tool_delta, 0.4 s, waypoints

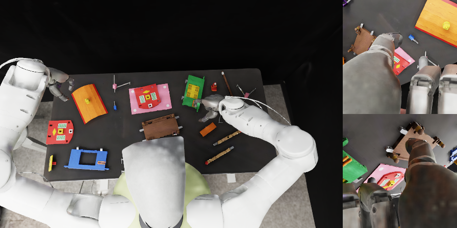R 158 1110 398, -35 92 -16, 22 -9 -97, 71, tips -50 -52 204, -47 -133 202, -20 -74 103, 1 -77 96, 20 -84 87. L -423 897 405, -3 96 -28, -4 28 96, 41, tips -47 69 201, -46 120 202, -20 74 102, 0 76 96, 18 82 86. Camera 1217, 1 94 33, 100 -1 0

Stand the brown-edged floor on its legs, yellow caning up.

R479494546503492496507t499502500i499497500 L500500500500500500499i500500500
